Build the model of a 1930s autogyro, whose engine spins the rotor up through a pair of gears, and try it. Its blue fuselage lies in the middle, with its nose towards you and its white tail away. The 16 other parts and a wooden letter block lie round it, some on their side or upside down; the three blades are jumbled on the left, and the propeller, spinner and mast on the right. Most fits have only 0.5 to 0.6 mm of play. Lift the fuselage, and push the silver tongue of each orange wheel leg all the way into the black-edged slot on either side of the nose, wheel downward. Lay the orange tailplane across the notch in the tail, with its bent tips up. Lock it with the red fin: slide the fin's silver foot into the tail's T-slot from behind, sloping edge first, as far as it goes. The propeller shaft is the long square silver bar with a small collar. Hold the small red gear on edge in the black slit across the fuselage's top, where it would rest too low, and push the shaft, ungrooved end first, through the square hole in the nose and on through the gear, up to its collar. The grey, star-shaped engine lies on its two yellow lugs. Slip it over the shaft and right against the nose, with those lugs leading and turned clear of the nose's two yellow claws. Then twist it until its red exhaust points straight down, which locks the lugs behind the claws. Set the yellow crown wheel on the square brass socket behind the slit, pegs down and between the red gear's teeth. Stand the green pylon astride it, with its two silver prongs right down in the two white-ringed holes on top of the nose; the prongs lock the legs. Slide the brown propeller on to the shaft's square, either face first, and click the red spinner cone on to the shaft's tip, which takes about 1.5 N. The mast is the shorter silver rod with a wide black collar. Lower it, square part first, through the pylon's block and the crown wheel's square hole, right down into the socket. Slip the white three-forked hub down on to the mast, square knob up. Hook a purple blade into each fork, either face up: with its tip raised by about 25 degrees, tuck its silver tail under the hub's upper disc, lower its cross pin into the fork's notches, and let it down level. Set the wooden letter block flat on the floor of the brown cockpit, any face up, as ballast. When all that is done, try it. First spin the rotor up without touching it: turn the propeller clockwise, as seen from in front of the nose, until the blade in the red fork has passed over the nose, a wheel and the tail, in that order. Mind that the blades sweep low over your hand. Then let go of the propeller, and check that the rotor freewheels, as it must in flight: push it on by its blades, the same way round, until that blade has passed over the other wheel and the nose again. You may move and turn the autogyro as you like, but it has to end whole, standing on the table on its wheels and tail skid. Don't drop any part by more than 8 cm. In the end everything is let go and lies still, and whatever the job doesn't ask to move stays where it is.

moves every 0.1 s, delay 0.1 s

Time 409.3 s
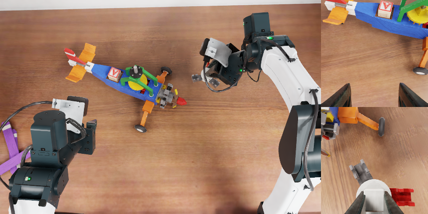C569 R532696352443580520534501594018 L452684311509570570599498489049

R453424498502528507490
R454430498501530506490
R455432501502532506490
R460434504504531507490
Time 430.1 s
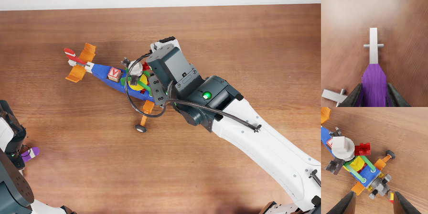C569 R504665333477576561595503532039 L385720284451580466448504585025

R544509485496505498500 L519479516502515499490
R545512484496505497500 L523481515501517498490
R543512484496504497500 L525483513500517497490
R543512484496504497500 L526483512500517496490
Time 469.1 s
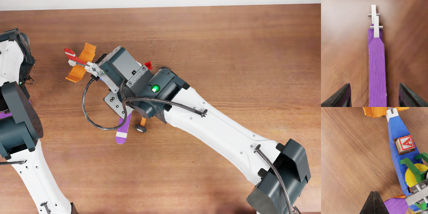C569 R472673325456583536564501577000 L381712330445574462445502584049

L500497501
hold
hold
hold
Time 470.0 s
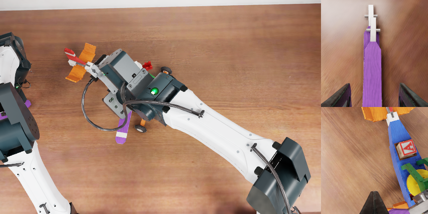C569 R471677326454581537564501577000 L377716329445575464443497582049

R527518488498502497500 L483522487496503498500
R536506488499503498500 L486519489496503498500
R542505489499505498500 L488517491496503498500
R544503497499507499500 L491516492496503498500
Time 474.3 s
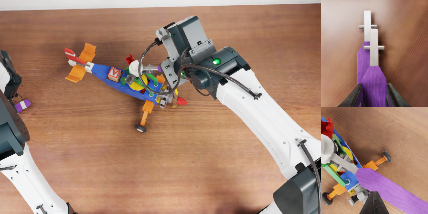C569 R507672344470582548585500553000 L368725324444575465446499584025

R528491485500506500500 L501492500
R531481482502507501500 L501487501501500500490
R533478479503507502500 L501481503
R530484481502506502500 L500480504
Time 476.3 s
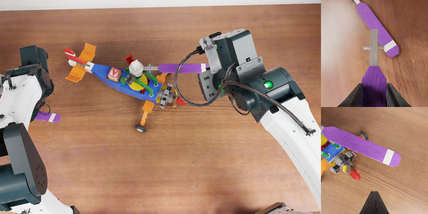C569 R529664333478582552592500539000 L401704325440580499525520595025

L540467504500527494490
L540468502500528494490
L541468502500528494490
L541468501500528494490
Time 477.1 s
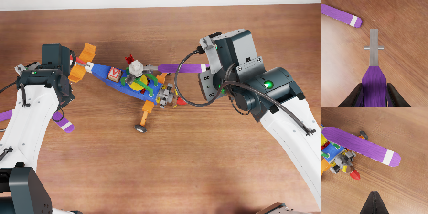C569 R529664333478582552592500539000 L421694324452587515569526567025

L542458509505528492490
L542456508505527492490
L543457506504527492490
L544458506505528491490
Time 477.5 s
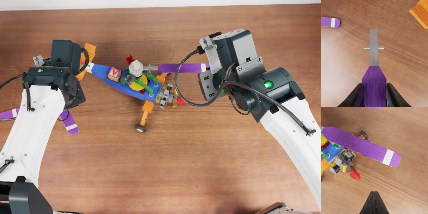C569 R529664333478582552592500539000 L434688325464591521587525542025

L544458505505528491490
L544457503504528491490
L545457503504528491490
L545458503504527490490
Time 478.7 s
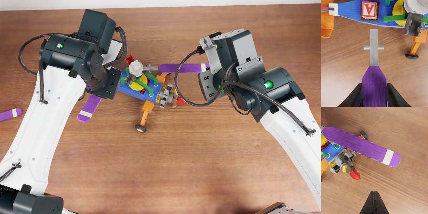C569 R529664333478582552592500539000 L465670328495597525595512471025

L525478497503513492490
L524480497503513492490
L522481497503511492490
L517486497503508493490
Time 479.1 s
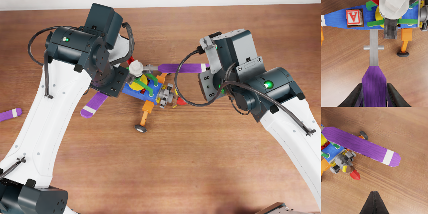C569 R529664333478582552592500539000 L470668328501597523591508459025

L514489496504505494490
L512491497504504494490
L512494497504503494490
L511496495503503494490
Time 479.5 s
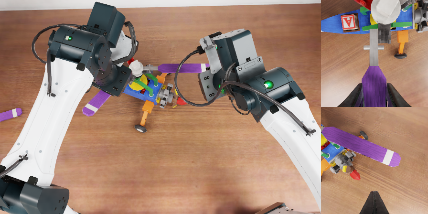C569 R529664333478582552592500539000 L471669329503597523590508457025

L510497494503503494490
L510493494503503495490
L509489493503502495490
L509486493504502494490
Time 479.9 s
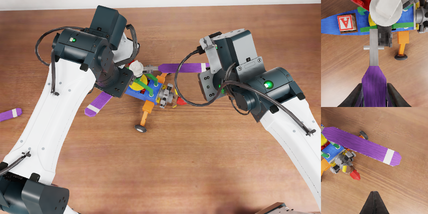C569 R529664333478582552592500539000 L472672330503597523590507456025

L509486493504502494490
L509486493504502495490
L509486493504502494490
L508486494504502495490
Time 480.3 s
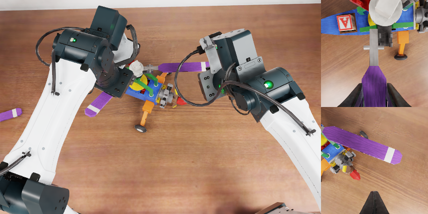C569 R529664333478582552592500539000 L472672329503597523589507456025

L506487495503501495490
L503492497502501498490
L501497500
hold
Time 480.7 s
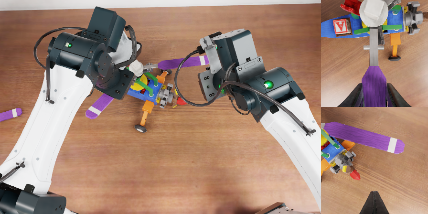C569 R529664333478582552592500539000 L474669328508596525589504455025

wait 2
L502500499499496501490
L504500498498492501490
L503500498499491502490
L503499500499488502490
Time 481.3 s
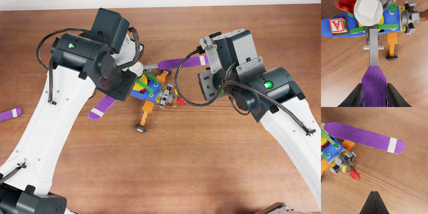C569 R529664333478582552592500539000 L476669326508597524590503457025

L503499500498486503490
L501500501498488503490
L499502504499491502490
L497504505499494502490
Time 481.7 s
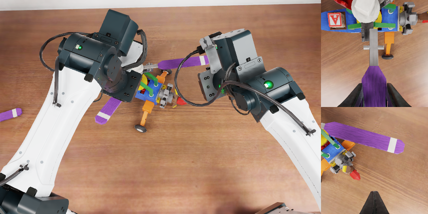C569 R529664333478582552592500539000 L478668325506597524593503464025

L497503505499496502490
L497503505499497503490
L497503505499497503490
L498503504499498502490
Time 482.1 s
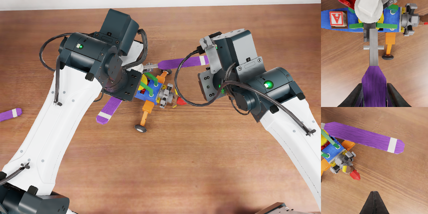C569 R529664333478582552592500539000 L477668325504597524594504466025

L499502502
hold
hold
hold
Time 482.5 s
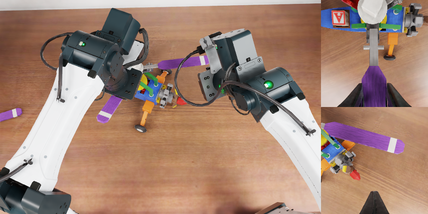C569 R529664333478582552592500539000 L477669326503597523594505468025

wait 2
L499503501
L499506501
L499506501
L499506500
L499506499
L499506499
L499507499
L499506499
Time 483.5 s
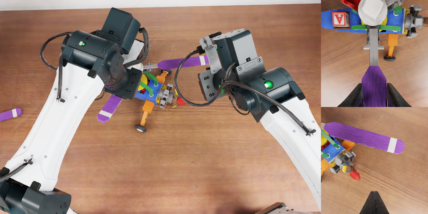C569 R529664333478582552592500539000 L477669327503597524595505468025

L499507499
L500507499
L500505499
L500502499
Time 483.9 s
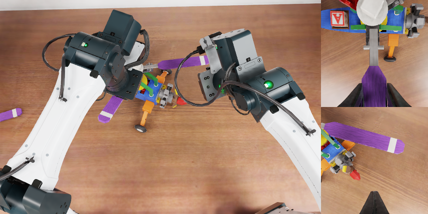C569 R529664333478582552592500539000 L477671327503597523594505468025

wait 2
L500501500
L500503500
L500503500
L499502499
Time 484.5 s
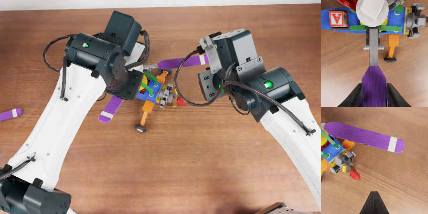C569 R529664333478582552592500539000 L477672327503597523594505468025

L499500498
hold
L500501500
L500503501
L501503503
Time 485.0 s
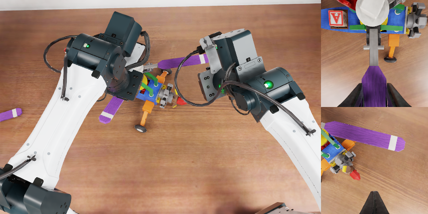C569 R529664333478582552592500539000 L477673327502597523594505468025

L501502504
L501502503
L501502503
L501502503
L501502503
L501502503
L501501502
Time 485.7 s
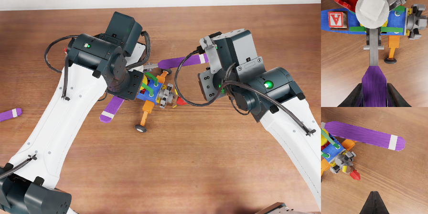C569 R529664333478582552592500539000 L477673328502597523594505468025

hold
L500498501
L500498501
L500498501
L500498501
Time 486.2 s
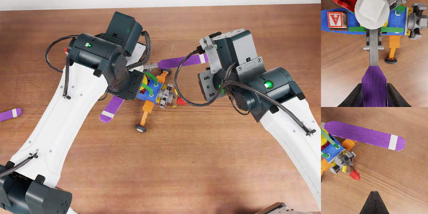C569 R529664333478582552592500539000 L477673328502597522594505467025

L500499501
L500499501
L500498501
hold
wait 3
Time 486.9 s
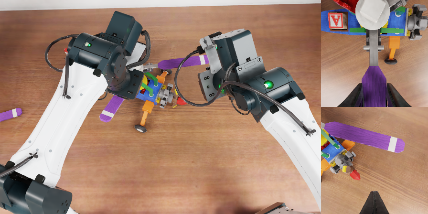C569 R529664333478582552592500539000 L477673328502597523594505467025

L500500499502499500490
L500501498503498500490
L500502497
L498502493
L498500493
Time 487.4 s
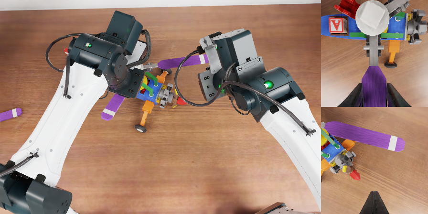C569 R529664333478582552592500539000 L478674330503597525594505467025

L497500493
L497500493
L498499495
L499500497502499499490
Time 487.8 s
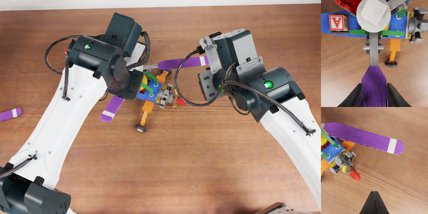C569 R529664333478582552592500539000 L477674328503597525595506469025

L500502498504500499490
L500503497504500498490
L500503498505501498490
L501504498505501498490
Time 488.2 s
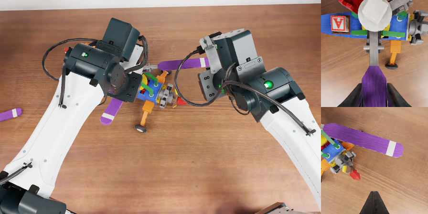C569 R529664333478582552592500539000 L477674328504595530595505470025

L501504498505501499490
L500504497504501499490
L500504498504501499490
L501505498504501499490
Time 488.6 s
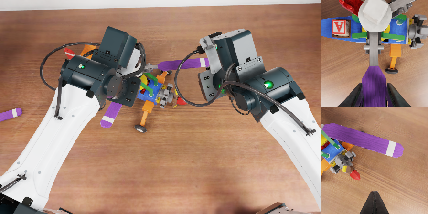C569 R529664333478582552592500539000 L477675328506593536595505470025

L501505498505502499490
L501504498503502499490
L501503498
L501502499
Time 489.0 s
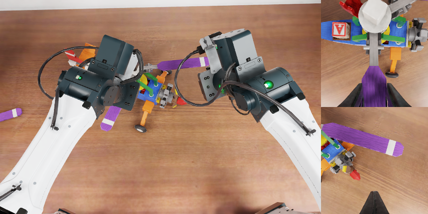C569 R529664333478582552592500539000 L477676328508591541595505470025

L502502500
L501502500
L502502500
L502502500
L501502499
L501502499
L501502499
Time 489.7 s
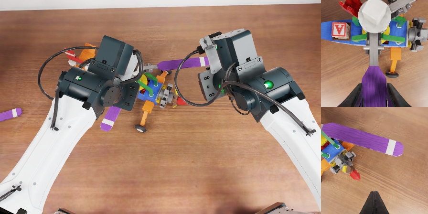C569 R529664333478582552592500539000 L477676328508591541595505470025

L501501500
hold
hold
hold
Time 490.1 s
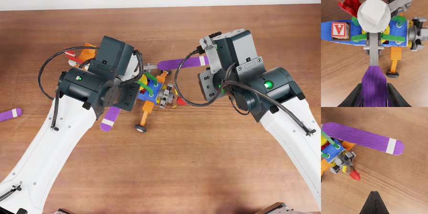C569 R529664333478582552592500539000 L477676328508591541595505469025

L500502500502500499490
L499503499504501498490
L498503498505502498490
L497504496505502498490
L497504497506502497490
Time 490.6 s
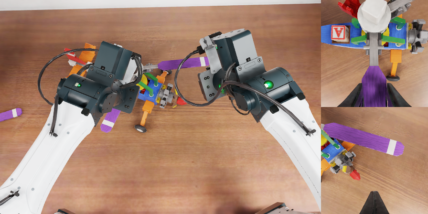C569 R529664333478582552592500539000 L477678328510589545595505468025

L497504497507502496490
L498504497507502496490
L498505497507501496490
L498504497504501497490
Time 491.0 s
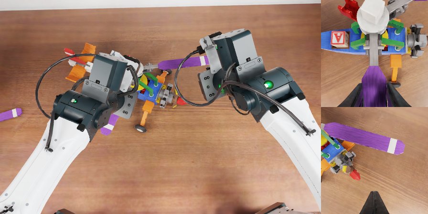C569 R529664333478582552592500539000 L477679328514583554594505467025

L498502498
L499501499
hold
hold
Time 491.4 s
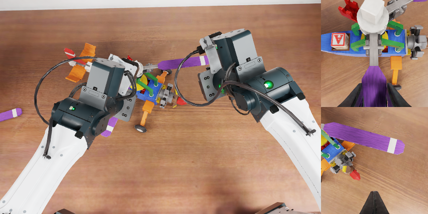C569 R529664333478582552592500539000 L477679327515581556594505467025

hold
hold
hold
hold
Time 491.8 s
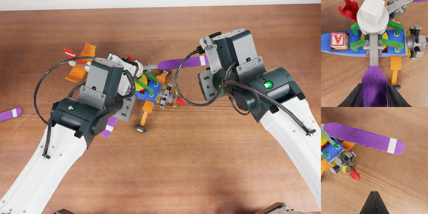C569 R529664333478582552592500539000 L477679327516582556594504466025

hold
hold
L499501499500500500526
L499501499500500500526
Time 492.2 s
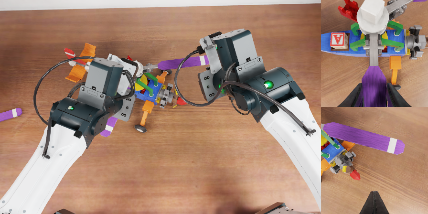C569 R529664333478582552592500539000 L477679327516582555594504466027

L500500500500500500521
L499497502
L499497502
L499497502
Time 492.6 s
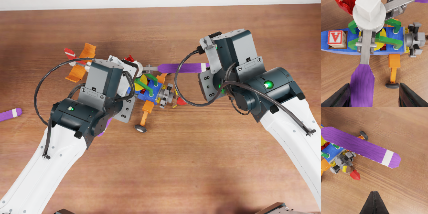C569 R529664333478582552592500539000 L477680327517582555594503466050

L498491498
L497486495
L495475489
L494464488503499499500
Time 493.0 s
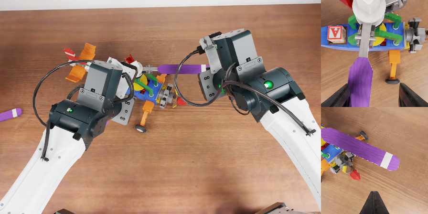C569 R529664333478582552592500539000 L476680324516584552594504465050

L485464494506491499500
L476470501507484500500
L466483505506477502500
L461489508505473502500
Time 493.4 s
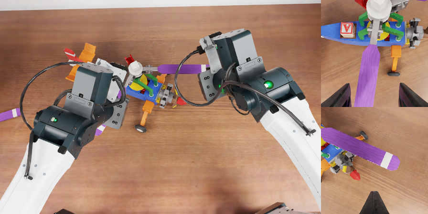C569 R529664333478582552592500539000 L471672320513582556596505472050

L458493509506471502500
L457497507505470502500
L457502506504470503500
L457506505504470503500
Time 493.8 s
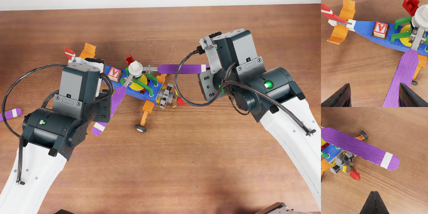C569 R529664333478582552592500539000 L459670323496580561600507498050

L456508505504470503500
L456509504504470503500
R485497499500497500500 L460509504504473503500
R470494497500493500500 L465510503503475503500
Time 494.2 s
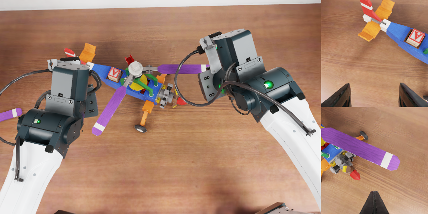C569 R529664333478582552592500539000 L446671324477577560596509525050

R459491497500491500500 L468512503502477503500
R454493497500490500500 L469513503502478503500
R454496498499491500500 L469514503502479503500
R455498498499492499500 L470513502502479503500
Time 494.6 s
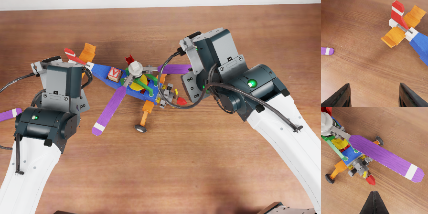C569 R517662332471582550587501549000 L437673325464574556589509545050

R455500498500492499500 L470514501501479503500
R455502498500491499500 L470514501501479503500
R456503498500491499500 L470515501502479503500
R455504499500491499500 L470515501502479503500
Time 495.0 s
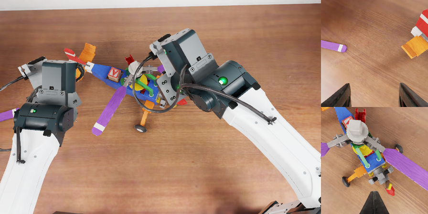C569 R501663330466582545580501559000 L428677326452573549578509562050

R454506499501491499500 L470516501502479503500
R453508498501491500500 L471516501502479504500
R453511498501490500500 L471517500502479504500
R453512498501490500500 L470517499502479504500
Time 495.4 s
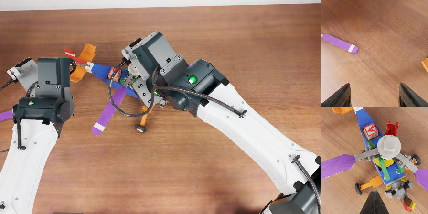C569 R487666329462583541574501567000 L419681327443571541565509576050

R454513498501489500500 L470517499502479504500
R454515497501489500500 L467519499502477504500
R453517496501489500500 L464521500502475504500
R465513497500491500500 L472515500503480504500
